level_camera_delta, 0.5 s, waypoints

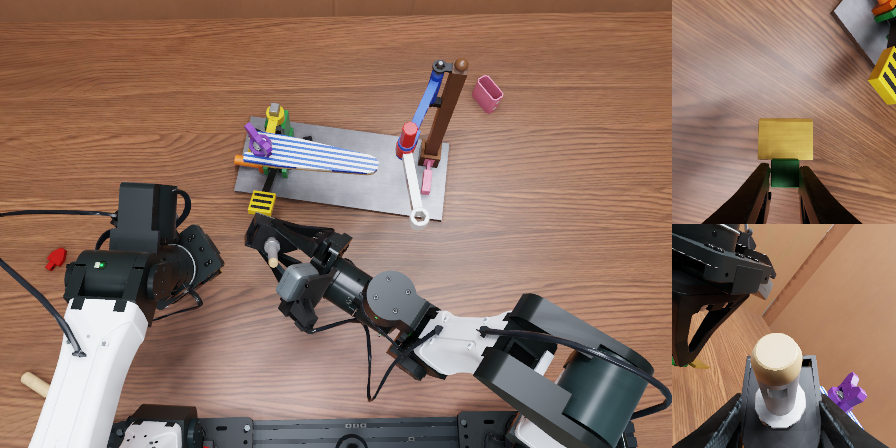R -80 723 228, -84 -5 54, 44 -64 62, 40. L -184 774 209, 14 94 32, 81 -30 51, 15. Camera 912, 0 95 33, 100 0 0

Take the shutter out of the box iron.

R500500500500500500460 L473566545499497536485
